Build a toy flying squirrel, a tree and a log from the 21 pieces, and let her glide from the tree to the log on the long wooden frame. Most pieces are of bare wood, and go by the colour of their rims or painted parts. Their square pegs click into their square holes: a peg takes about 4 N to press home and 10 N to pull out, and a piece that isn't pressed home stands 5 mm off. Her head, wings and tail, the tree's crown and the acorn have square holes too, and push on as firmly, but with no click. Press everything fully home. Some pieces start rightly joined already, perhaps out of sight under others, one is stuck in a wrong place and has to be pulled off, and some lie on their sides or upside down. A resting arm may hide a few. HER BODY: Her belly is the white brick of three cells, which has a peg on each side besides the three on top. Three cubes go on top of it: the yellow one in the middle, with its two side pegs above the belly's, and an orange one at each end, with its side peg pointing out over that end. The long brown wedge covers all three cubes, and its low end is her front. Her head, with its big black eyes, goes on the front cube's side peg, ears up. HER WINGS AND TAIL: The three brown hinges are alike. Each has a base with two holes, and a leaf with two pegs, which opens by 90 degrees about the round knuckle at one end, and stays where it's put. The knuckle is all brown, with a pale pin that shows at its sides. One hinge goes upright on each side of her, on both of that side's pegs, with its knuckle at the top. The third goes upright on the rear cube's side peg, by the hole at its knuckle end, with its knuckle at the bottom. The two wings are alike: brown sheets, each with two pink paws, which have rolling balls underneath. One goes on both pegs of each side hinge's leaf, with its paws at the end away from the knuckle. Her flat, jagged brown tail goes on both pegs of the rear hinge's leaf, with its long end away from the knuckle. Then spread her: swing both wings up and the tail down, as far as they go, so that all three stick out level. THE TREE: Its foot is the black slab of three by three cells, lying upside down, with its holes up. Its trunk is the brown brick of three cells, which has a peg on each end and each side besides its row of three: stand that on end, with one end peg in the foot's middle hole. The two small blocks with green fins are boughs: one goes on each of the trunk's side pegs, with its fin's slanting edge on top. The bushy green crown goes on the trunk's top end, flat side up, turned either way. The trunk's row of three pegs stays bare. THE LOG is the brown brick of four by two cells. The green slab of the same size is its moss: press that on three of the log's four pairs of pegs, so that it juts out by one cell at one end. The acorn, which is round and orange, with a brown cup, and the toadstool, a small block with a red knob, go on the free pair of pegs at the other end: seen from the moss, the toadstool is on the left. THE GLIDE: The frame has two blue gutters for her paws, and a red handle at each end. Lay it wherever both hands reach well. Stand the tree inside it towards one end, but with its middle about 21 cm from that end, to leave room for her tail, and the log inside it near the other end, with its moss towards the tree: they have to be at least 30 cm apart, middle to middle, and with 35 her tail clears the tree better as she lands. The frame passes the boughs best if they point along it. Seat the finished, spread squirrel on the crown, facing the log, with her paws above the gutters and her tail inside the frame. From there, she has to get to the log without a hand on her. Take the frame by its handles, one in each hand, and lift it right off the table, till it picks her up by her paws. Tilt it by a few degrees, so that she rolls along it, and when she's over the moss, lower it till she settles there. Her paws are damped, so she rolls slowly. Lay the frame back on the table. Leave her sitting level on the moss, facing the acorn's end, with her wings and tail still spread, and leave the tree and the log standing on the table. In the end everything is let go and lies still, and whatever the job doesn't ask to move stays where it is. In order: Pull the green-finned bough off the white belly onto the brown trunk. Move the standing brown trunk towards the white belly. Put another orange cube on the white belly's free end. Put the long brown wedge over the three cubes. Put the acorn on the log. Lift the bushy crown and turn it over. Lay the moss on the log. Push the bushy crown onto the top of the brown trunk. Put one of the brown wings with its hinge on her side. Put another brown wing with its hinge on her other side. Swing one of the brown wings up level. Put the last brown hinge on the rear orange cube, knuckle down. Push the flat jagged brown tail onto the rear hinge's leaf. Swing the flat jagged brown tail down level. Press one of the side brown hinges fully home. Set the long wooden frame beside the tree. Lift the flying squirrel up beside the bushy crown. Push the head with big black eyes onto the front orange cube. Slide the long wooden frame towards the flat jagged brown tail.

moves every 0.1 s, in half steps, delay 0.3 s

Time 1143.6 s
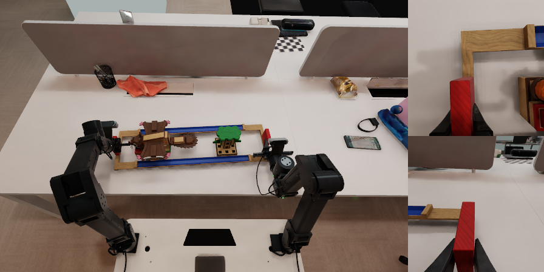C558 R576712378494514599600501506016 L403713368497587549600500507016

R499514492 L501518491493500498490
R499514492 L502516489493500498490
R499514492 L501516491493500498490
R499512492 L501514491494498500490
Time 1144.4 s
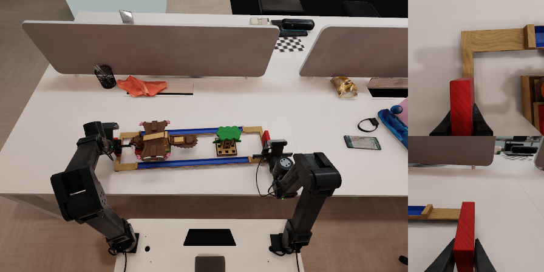C558 R576714377494516598600501506016 L403715367497588548600500506016

L499502496
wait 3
R499500498500500500525 L499502498500500500525
R499500498500500500525 L499502498500500500525
R499502496499498498519 L499496498500500500520
R499508490496498495500 L498488501
R500496477496500495500 L498466494
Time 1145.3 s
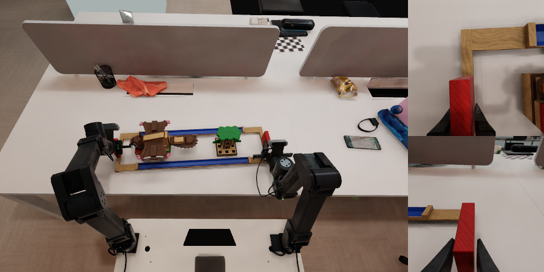C558 R576713377494515599600503506036 L404716366497589546600500507036

R504480467 L499446492
R505466458 L499422485
R507460453494500496500 L500412481
R517454456494500496500 L490404478
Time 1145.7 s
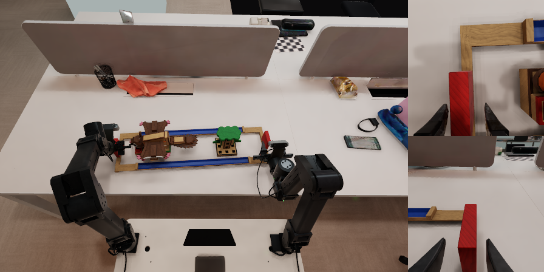C558 R575710373493514599600503507039 L404712364496589546600500507039

R524456460492500494500 L481404477
R538464470490500495500 L468418479
R547474477487498494500 L459430485
R538486487488498496500 L463450490
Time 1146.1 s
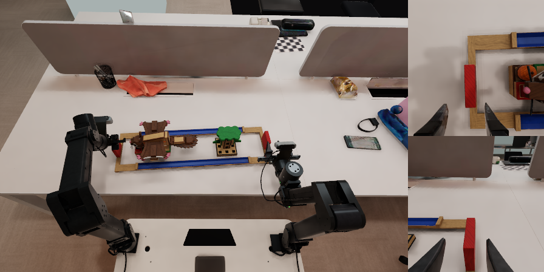C558 R578696366493511599600503507039 L402694361495588547600501508039

R526490491490498495500 L472466493
R513504494492498496500 L489484498
R503508497494498496500 L496494501
R499510498494498496500 L501498504
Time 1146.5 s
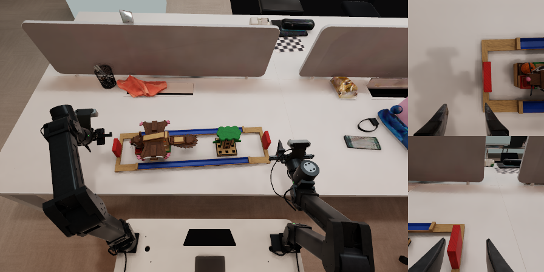C558 R586689363494514599600502506039 L395683359496589546600501508039

R502510499494500496500 L500498506
R502508499 L500498506
R502508499 L499498504
R500506500 L499498504
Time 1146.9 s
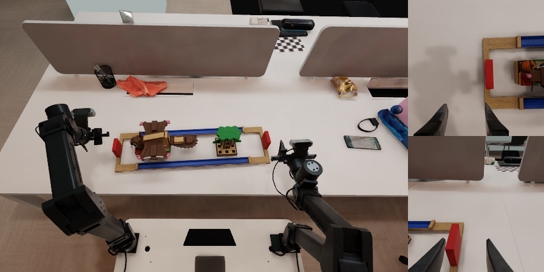C558 R586689363493515599600502507039 L394682358496589546600500508039

L498498505
L497498503
hold
hold
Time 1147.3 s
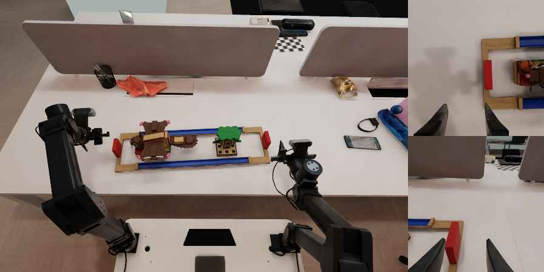C558 R586690363493516598600501507039 L394682359497589546600500507039

hold
hold
hold
hold
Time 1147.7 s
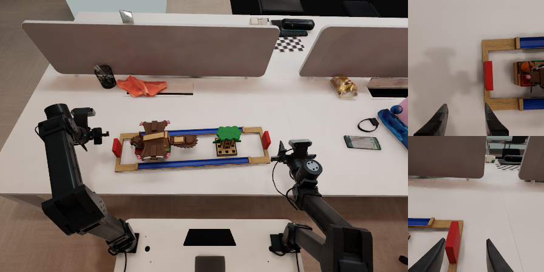C558 R586690363493517598600501507039 L394682359497588547600500507039

hold
hold
hold
hold
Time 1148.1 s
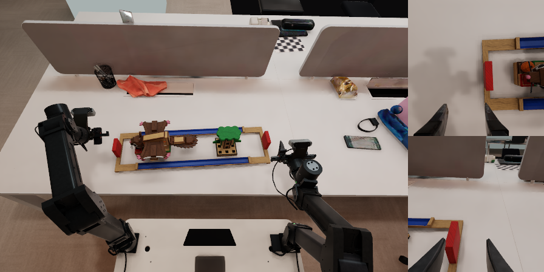C558 R586690363493517598600501507039 L394682359497588547600500507039

hold
hold
hold
hold
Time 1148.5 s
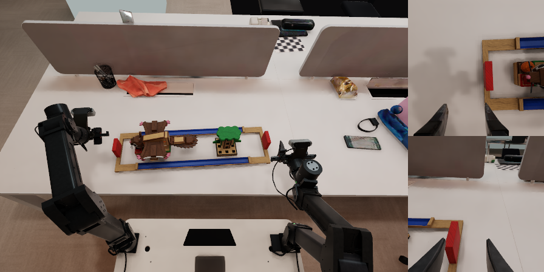C558 R586690363493517598600501507039 L394682359497588547600500507039

done
